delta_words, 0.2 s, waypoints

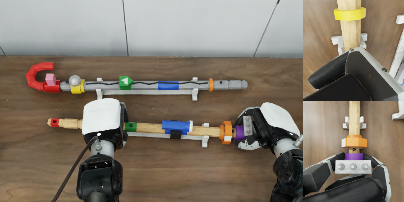R 212 811 328, -44 90 1, 5 2 100, 35, tips -5 128 181, -7 181 177, -16 123 109, -30 128 112, -51 130 118. L -63 811 346, 33 94 11, 11 -15 98, 22, tips 46 141 167, 43 180 163, 39 129 100, 54 130 101, 76 130 103. Camera 844, 0 89 46, 100 0 0

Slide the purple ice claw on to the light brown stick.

R left 11 up 1 cw 1 tipleft 1 close 35t500500500m500500500 L right 8 down 1 near 1 cw 1 close 22t500500500i500500500
